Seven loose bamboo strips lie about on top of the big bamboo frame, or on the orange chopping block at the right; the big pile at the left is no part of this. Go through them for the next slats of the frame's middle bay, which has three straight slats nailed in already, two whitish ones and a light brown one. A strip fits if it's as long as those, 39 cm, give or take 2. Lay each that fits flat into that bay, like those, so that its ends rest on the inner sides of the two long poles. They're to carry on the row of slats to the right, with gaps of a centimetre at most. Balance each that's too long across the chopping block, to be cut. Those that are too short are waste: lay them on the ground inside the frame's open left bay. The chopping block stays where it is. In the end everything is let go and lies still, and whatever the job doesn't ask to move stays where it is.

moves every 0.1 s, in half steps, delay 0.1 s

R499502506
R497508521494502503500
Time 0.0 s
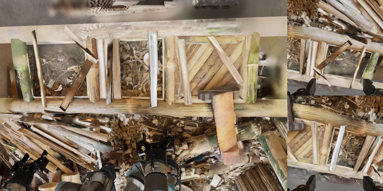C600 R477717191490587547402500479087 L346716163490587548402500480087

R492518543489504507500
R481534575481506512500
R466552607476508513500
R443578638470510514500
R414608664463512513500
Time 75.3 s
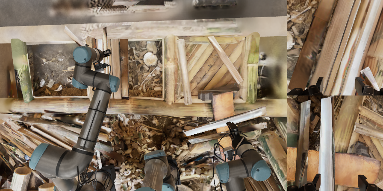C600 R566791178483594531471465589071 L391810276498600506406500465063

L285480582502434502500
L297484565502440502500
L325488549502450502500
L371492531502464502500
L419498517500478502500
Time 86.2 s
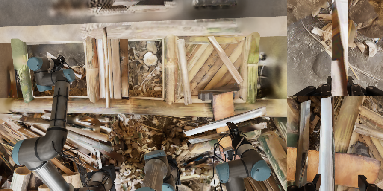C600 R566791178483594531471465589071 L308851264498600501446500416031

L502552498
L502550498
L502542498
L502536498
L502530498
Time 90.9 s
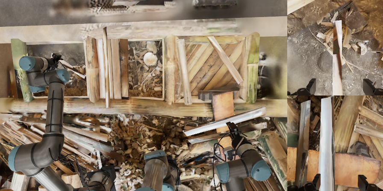C600 R566791178483594531471465589071 L309834264499600501445500416087

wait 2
L500494498
L508470497500504502500
L515432494502508502500
L529386488506512503500
L542338478509518505500
L554294467511524507500
L566258449513528508500
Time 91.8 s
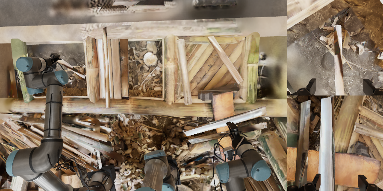C600 R566791178483594531471465589071 L313819263497600504441502419087

L555304455511524507500
L562286435513526508500
L570268414515530508500
L557314426513524506500
L566290401513528508500
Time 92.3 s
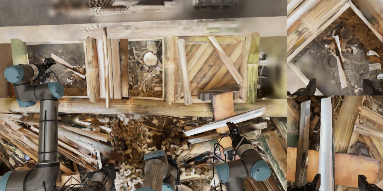C600 R566791178483594531471465589071 L321789256494599511431504428087

L570276374515532510500
L557322392513526508500
L563306363515530510500
L567302336518532512500
L553346364513526510500
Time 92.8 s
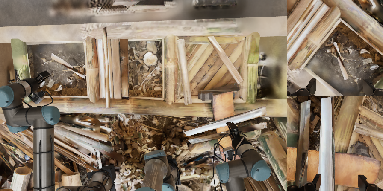C600 R566791178483594531471465589071 L331758240492598520421506439087

L556340337516530512500
L555346315516532512500
L555346289518536514500
L544384327515528510500
L539398317516530512500
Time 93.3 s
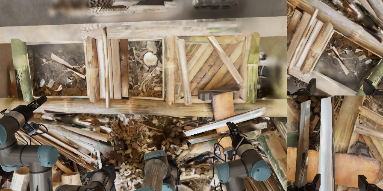C600 R566791178483594531471465589071 L340730211490595531411506455087

L534414312516530512500
L531426302518530514500
L526438299518530514500
L520456310516530512500
L514472329514526512500
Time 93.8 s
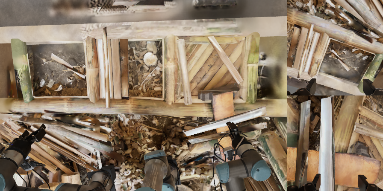C600 R566791178483594531471465589071 L345718183490591541405503469087

L509486356511524511500
L505496384509518509500
L503500417507514505500
L501504447504508503500
L500504470
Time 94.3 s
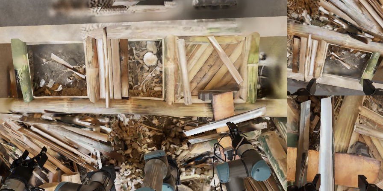C600 R566791178483594531471465589071 L346715165490588547402500479087

L500504484
L501504492
L499504496
hold
hold
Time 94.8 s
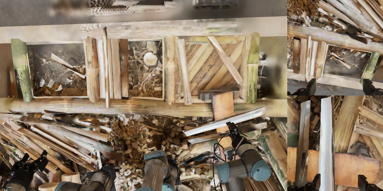C600 R566791178483594531471465589071 L346716163490587548402500480087

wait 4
R495502509500494498500
R484504530497480494500
R464510563493458489500
R441516602490432483500
R412520643487406477500
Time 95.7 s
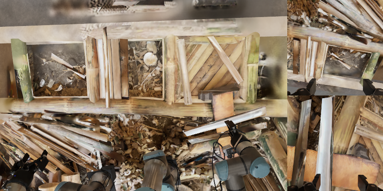C600 R564792181482594528464467587071 L346716163490587548402500480087

R382526675486386472500
R352530697486370468500
R377524657488396473500
R356524662488392471500
R337524660490390471500
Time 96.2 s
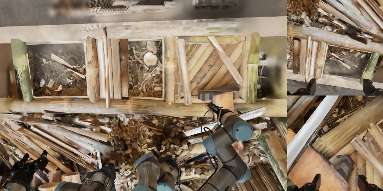C600 R547796205484598512419480556071 L346716163490587548402500480087

R316526665490384471500
R349520628493408477500
R350520616495414478500
R363518596495428480500
R387514575496442484500
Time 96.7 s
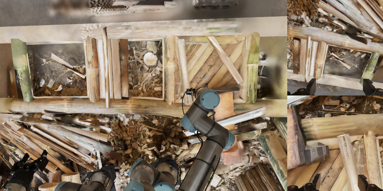C600 R524799226494600502400494508071 L346716163490587548402500480087

R418510553498460488500
R450506533499474494500
R474502517499486496500
R487502510500494498500
R495500505
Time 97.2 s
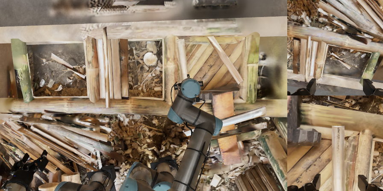C600 R512800234500600500401500487071 L346716163490587548402500480087

hold
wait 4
R501510506
R499522510
R498530516
R497538521
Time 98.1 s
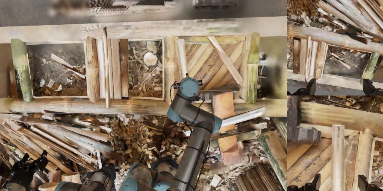C600 R512801235500600500401500487071 L346716163490587548402500480087

R497540523
R497540523
R497542523
R495542525
R495542525
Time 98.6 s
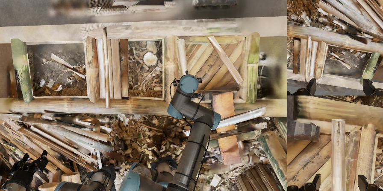C600 R512807238500600500401500487071 L346716163490587548402500480087

R495542525
R495544525
R497542525
R497544523
R497544521
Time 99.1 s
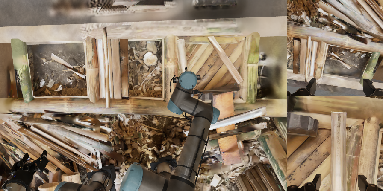C600 R511814242500600500401500487071 L346716163490587548402500480087

R496544519
R496546519
R496544517
R498546516
R498546516
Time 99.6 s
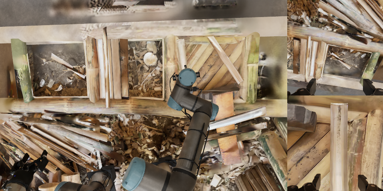C600 R511820245500600500401500487071 L346716163490587548402500480087

R498546516
R496546519
R496546519
R496546517
R498546516
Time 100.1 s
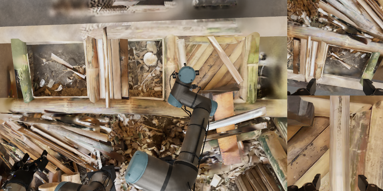C600 R510827247500600500401500487071 L346716163490587548402500480087

R498540512
R499536508
R499530504
R498522502500500500460
R500514502500500500460
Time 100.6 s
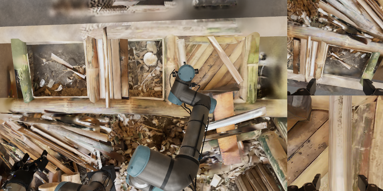C600 R510833249500600500401500487071 L346716163490587548402500480087

R500508500500500500460
R500504500
R500502500500500500460
R500502500500500500460
R500502500500500500460
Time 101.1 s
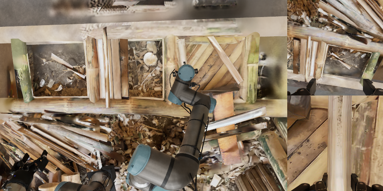C600 R510834249500600500401500487045 L346716163490587548402500480087

R500502498500500500460
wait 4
R498494498
R498486498
R498474498
R500462498
R500452500
R500446502
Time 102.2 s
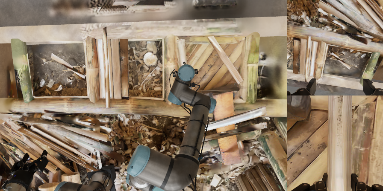C600 R510832249500600500401500487045 L346716163490587548402500480087

R500446502
R500444502
R500454502
R500466502
R500478502
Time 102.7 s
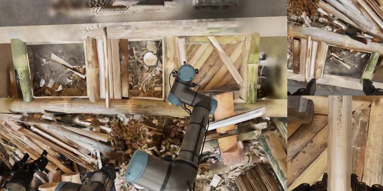C600 R510825249500600500401500487045 L346716163490587548402500480087

R500486502
R500490502
R500492502
R500496502
hold
